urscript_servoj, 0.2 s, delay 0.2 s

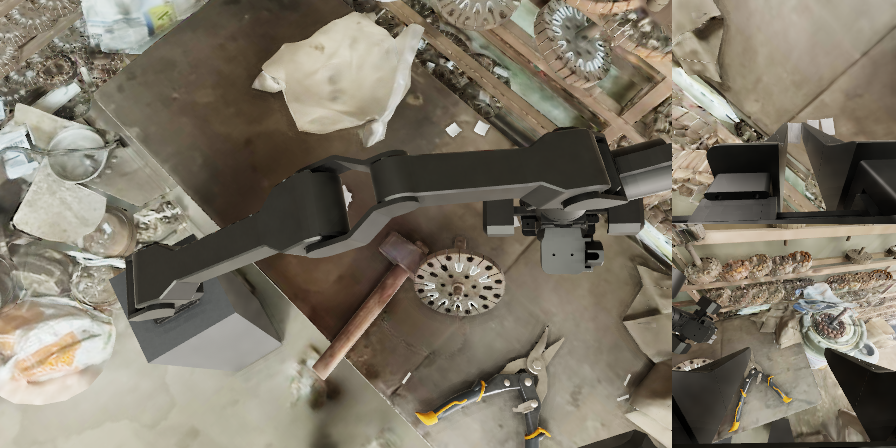R joints -1 70 73 -44 1 0, 351 -237 276, 75 -3 -66, -2 -100 2, 86. L joints -21 142 130 -58 0 103, 523 29 58, 31 -11 -94, -77 55 -32, 14. Camera 148 3 749, 15 25 -96, 86 -51 0
servoj([-0.0095, 1.2228, 1.2712, -0.7732, 0.0232, -0.0049]) # right
rq_move(1) # right
servoj([-0.3728, 2.4768, 2.2638, -1.0178, -0.0050, 1.8063]) # left
rq_move(214) # left

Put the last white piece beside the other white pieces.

rq_move(0) # right
servoj([-0.3725, 2.5178, 2.1827, -0.9258, -0.0034, 1.8055]) # left
rq_move(224) # left
